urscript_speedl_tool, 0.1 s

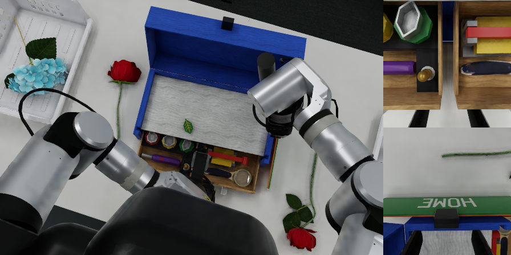R 233 925 206, 25 97 -6, -22 0 -97, 64. L 2 1016 42, 7 95 30, 98 0 -22, 49. Camera 1071, 0 98 19, 100 0 0

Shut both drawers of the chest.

speedl(in_tool([0.000, 0.000, 0.000, 0.00, 0.00, 0.00]), a=5) # right
rq_move(75) # right
speedl(in_tool([0.038, 0.002, 0.027, 0.04, 0.21, -0.01]), a=5) # left
rq_move(116) # left
